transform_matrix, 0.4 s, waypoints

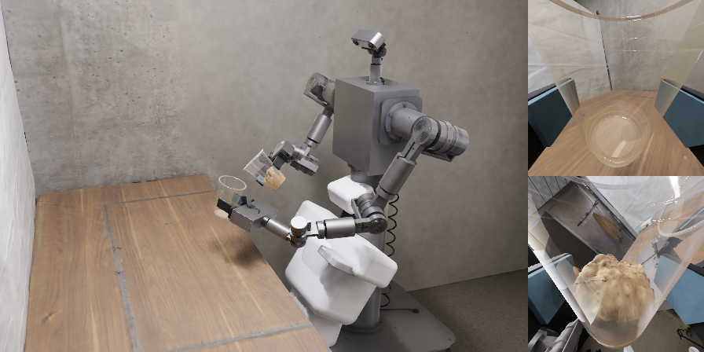R 423 60 268, 52 85 -5, 55 -38 -74, 75. L 560 44 181, 57 -79 24, -79 -61 -12, 76. Camera 1027 1679 890, -32 -88 -34, -94 34 0
right matrix: 0.653 0.547 0.524 0.423 -0.361 -0.384 0.850 0.060 0.666 -0.744 -0.053 0.268; gripper: 0.075
left matrix: -0.241 -0.786 0.569 0.560 0.122 -0.606 -0.786 0.044 0.963 -0.120 0.242 0.181; gripper: 0.076

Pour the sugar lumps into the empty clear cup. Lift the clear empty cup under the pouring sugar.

right matrix: 0.735 0.491 0.468 0.425 -0.368 -0.292 0.883 0.106 0.570 -0.821 -0.034 0.264; gripper: 0.073
left matrix: -0.268 -0.791 0.550 0.556 0.148 -0.598 -0.788 0.028 0.952 -0.130 0.277 0.191; gripper: 0.074
